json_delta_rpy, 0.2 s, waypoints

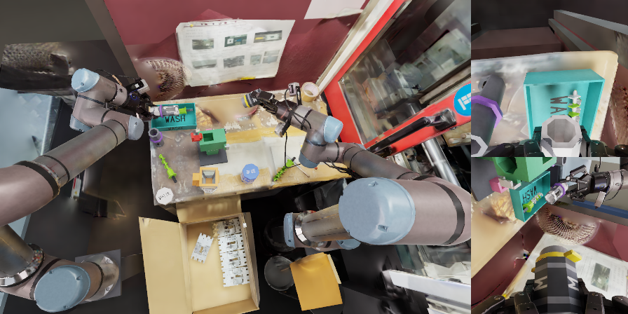R 525 -222 276, 71 61 -35, 3 47 88, 51. L 616 185 105, 9 -52 -85, 99 -4 13, 43. Camera 63 10 982, 32 -15 -94, -17 -98 10

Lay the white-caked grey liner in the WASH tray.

{"right": {"position": {"x": -0.1, "y": 0.0, "z": 0.1}, "grip": 0.12}, "left": {"position": {"x": 9.6, "y": 1.5, "z": -20.8}, "rotation": {"roll": 0.0, "pitch": -0.5, "yaw": 0.0}, "grip": 0.03}}
